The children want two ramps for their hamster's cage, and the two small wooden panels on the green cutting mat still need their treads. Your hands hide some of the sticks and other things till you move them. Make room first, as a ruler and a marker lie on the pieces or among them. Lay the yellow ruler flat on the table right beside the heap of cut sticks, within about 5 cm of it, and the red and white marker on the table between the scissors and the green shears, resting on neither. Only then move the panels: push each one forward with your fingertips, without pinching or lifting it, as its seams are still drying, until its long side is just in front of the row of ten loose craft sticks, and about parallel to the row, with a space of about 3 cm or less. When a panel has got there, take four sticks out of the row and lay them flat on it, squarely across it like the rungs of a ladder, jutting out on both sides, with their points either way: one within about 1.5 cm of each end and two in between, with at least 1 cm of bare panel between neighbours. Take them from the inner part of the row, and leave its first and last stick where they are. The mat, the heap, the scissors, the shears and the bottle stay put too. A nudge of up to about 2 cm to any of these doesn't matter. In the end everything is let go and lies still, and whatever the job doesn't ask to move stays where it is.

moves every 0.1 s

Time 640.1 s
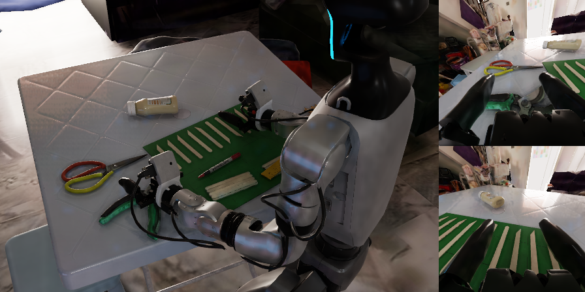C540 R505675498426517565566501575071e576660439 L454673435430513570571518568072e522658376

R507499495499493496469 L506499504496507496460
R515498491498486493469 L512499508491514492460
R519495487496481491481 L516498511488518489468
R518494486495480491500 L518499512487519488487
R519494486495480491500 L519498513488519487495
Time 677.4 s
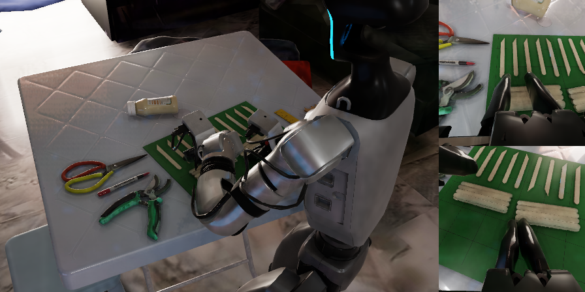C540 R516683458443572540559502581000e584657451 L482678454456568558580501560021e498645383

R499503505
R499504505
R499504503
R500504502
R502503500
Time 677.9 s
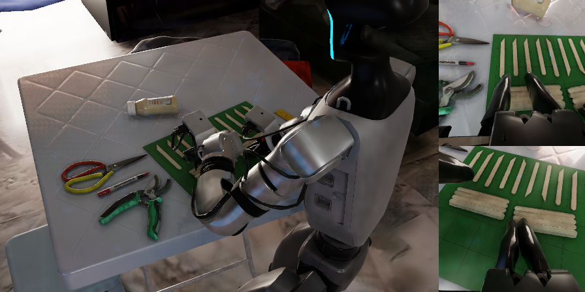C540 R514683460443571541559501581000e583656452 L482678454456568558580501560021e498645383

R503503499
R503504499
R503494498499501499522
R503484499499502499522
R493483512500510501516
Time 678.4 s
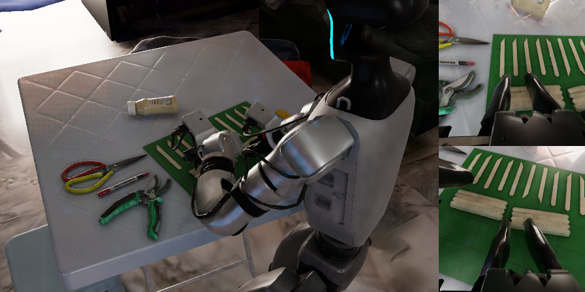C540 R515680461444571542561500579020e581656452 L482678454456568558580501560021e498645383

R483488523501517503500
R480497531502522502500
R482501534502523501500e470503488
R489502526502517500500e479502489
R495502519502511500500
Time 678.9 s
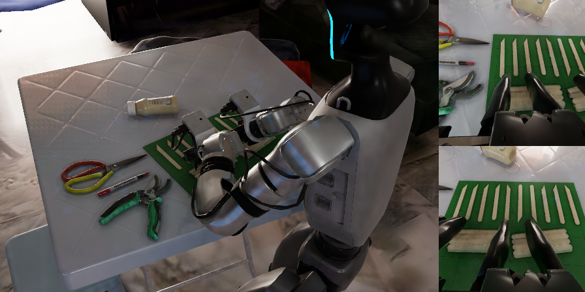C540 R506677471454569556579503561021e570658449 L482678454456568558580501560021e498645383

R500501510502505499500
R500500504
hold
hold
hold
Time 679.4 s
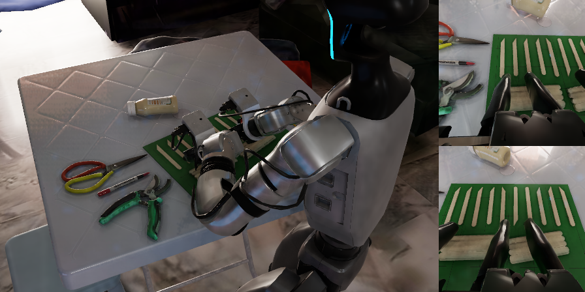C540 R506677473456568558581502559021e570658449 L482678454456568558580501560021e498645383

R505501492500492499479
R511502483499483498479
R515502475497476497490
R514502470496474497500
R514502469496474497500
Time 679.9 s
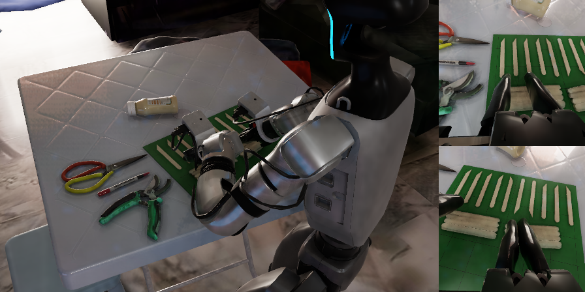C540 R512678467446570547565499576000e578657452 L482678454456568558580501560021e498645383

R515502469496474497500
R516503469495474497500
R517503470495475497500e522492508
R512509477496481498500
R508514484497488499500
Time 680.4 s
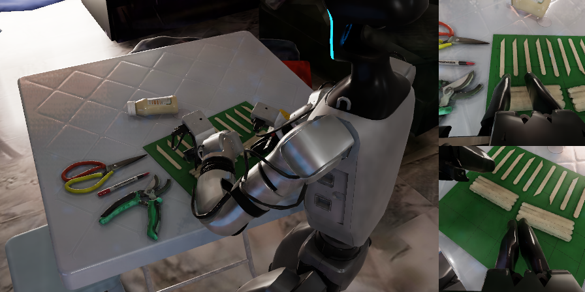C540 R518680456437574523536502593000e586654456 L482678454456568558580501560021e498645383

R503516495499495499500
R501516500
R501511501
R502506501
R503503500
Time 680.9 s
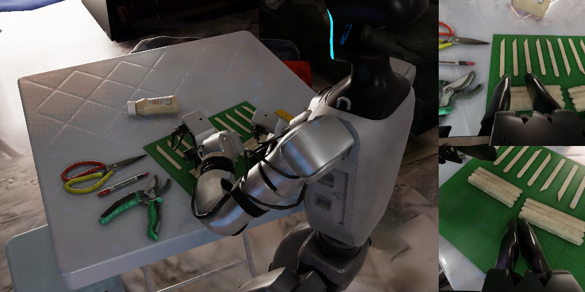C540 R517683456436574521533502594000e588653456 L482678454456568558580501560021e498645383

R503503499
R503503499
R503503500
R502502500
hold
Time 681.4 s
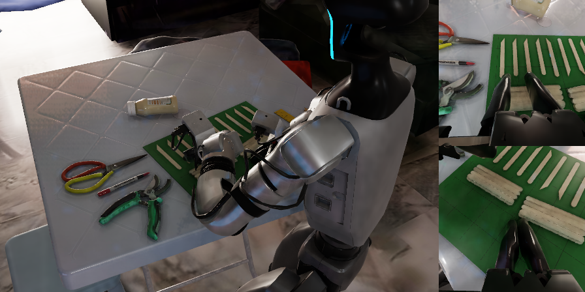C540 R518684456436575520533502594000e588653456 L482678454456568558580501560021e498645383

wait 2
R498501501
R495501503
R493501505
R493501507
R494501507
R495501507
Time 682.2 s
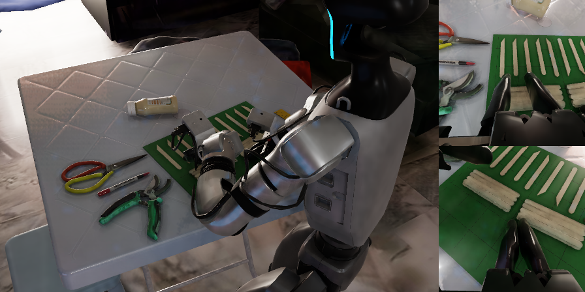C540 R515684458436574521533502594000e586653457 L482678454456568558580501560021e498645383

R497501505
R498501503
R500501502
hold
hold
hold
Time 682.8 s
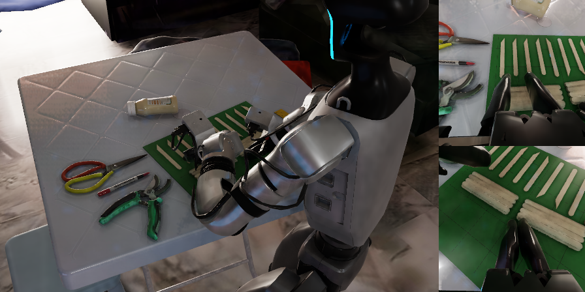C540 R514684459436574521533502594000e586653458 L482678454456568558580501560021e498645383

R501491499
R502481497
R504479510499506499522
R504482522497512499522
R506490539497519497516
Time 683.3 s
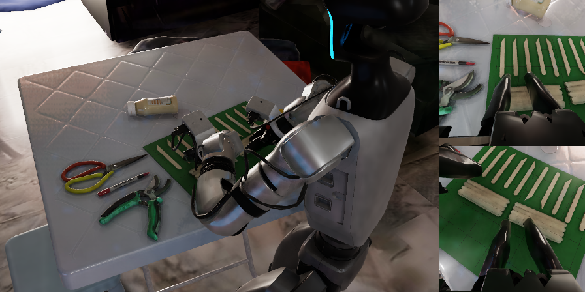C540 R516679464441577526542502591020e583653459 L482678454456568558580501560021e498645383

R507495547496523496500
R508497551496524495500
R508497551495525496500
R508500548496526497500
R508504545497527498500
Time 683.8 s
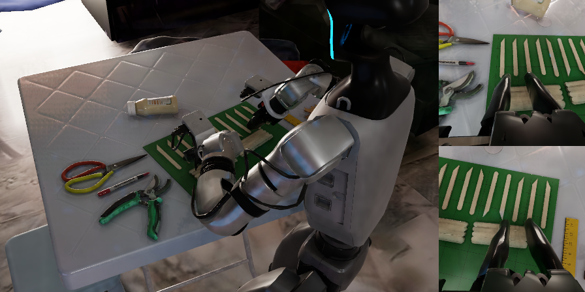C540 R520679485459582539571501571021e580651463 L482678454456568558580501560021e498645383

R506508531498520500500
R504510519500512501500
R502507510501506501500
R500504506501504501500
R499501503
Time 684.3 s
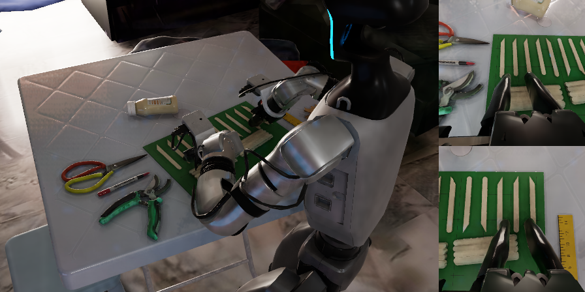C540 R522683491466584543581502559021e579651463 L482678454456568558580501560021e498645383

R498499502
R498498501
R498498501
R498498501
R498498501
R498498500
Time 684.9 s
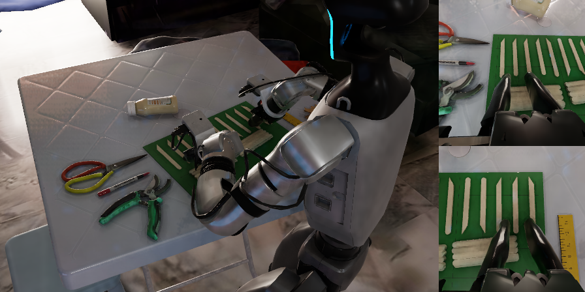C540 R522683491467583544581502558021e579651462 L482678454456568558580501560021e498645383

R498498500
R499498500
hold
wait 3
R501504499
R503509498
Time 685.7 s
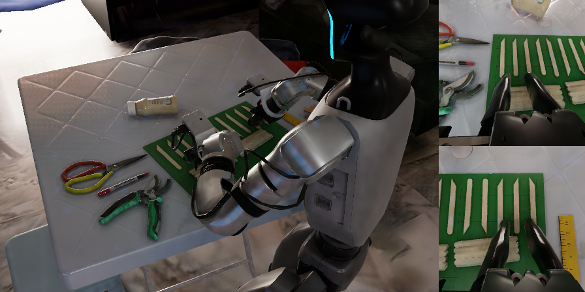C540 R522683491466583544581502558021e579651462 L482678454456568558580501560021e498645383

R505508495
R506505493
R506502491
R507502491
R507502490
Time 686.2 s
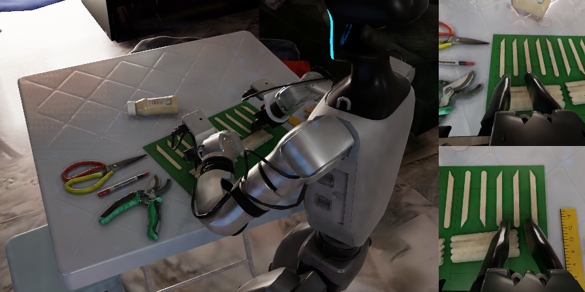C540 R524684489465582545581503558021e582652460 L482678454456568558580501560021e498645383

R507502490
R506502492
R504503495
R502495499500499500500
R500487500501499501500
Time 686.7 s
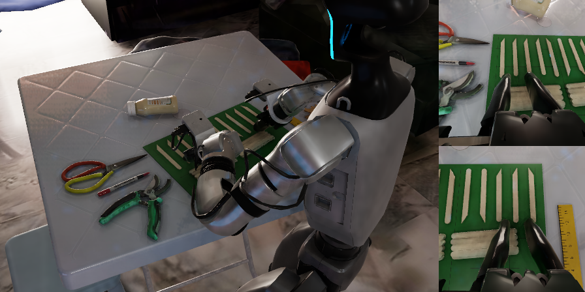C540 R525683487465582546581502558021e582653459 L482678454456568558580501560021e498645383

R491484494503500503500
R482486487505500504500
R471491477507500505500
R466494473510501505500
R465496472510501505500
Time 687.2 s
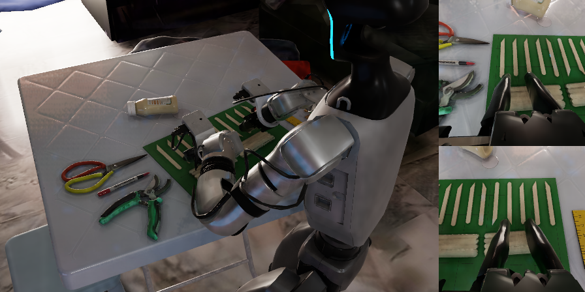C540 R514678479458575552581504559021e575656455 L482678454456568558580501560021e498645383

R468497474510501505500
R479500482508501503500
R487501488506500501500e490504484
R494501494503499500500e495503489
R497501497
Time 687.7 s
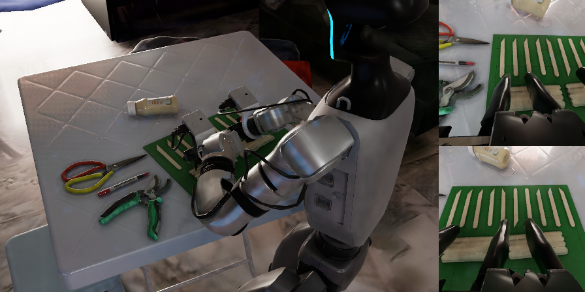C540 R506677474456568559581503558021e569658449 L482678454456568558580501560021e498645383

R501503499
R501503498
R501503498
R501503497
R501503497
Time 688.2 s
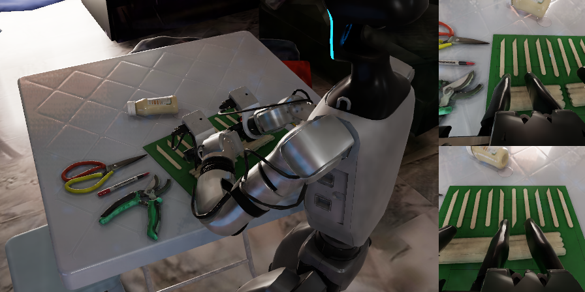C540 R507677474457568559582501558021e569658449 L482678454456568558580501560021e498645383

R500502498
hold
hold
hold
hold
R488503516 L488504516
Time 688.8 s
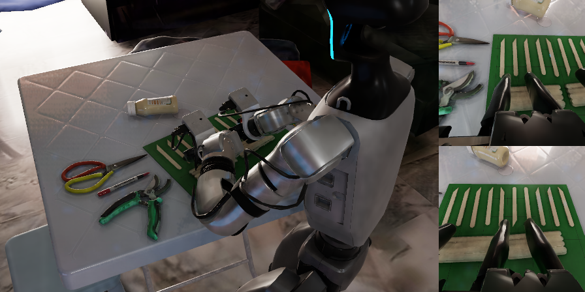C540 R507678474457568559581501558021e569658448 L482678454456568558580501560021e498645383

R477507531 L475508532
R472512541 L467515538
R475517541 L466521532498497501500
R485519527 L476522517498497501500
R494517515 L486521505
